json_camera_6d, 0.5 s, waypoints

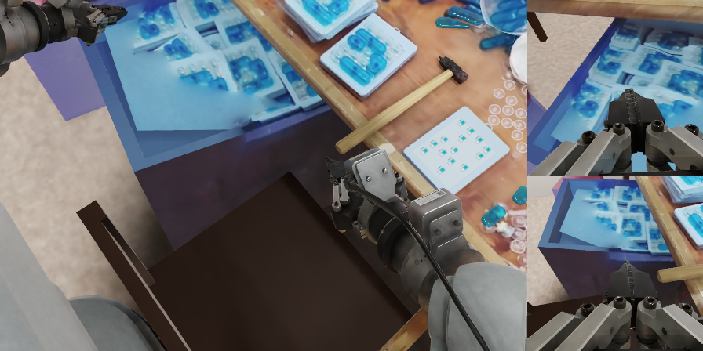R 83 -16 731, -35 -46 82, 90 -41 16, 0. L -230 -264 931, 50 -33 80, 78 57 -25, 0. Camera 777, 0 -40 -92
{"right": {"position": [0.083, -0.016, 0.731], "rotation": [-0.265, -0.789, -0.554, 0.898, -0.411, 0.156], "gripper": 0.000}, "left": {"position": [-0.230, -0.264, 0.931], "rotation": [0.372, -0.751, -0.545, 0.782, 0.570, -0.252], "gripper": 0.000}}

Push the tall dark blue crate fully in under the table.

{"right": {"position": [-0.090, -0.034, 0.837], "rotation": [-0.417, -0.817, -0.398, 0.815, -0.530, 0.234], "gripper": 0.000}, "left": {"position": [-0.307, -0.218, 0.991], "rotation": [0.244, -0.863, -0.443, 0.929, 0.339, -0.148], "gripper": 0.000}}
